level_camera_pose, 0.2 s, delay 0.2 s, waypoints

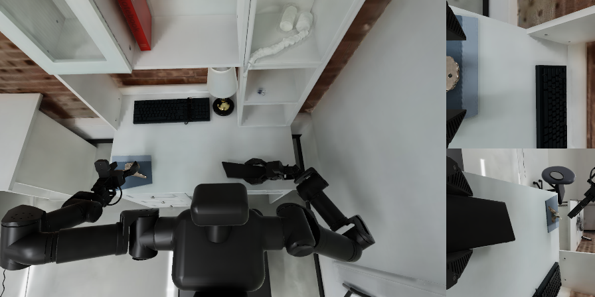R 100 1124 293, -89 44 10, 11 0 99, 77. L -497 1077 328, -2 71 71, 100 0 2, 92. Camera 1154, -1 94 35, 100 1 0
R525781323411544510511500599077 L376769332498571571600500502092

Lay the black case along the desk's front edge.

R523782321411544505505500600036 L376769332499571571600500501092
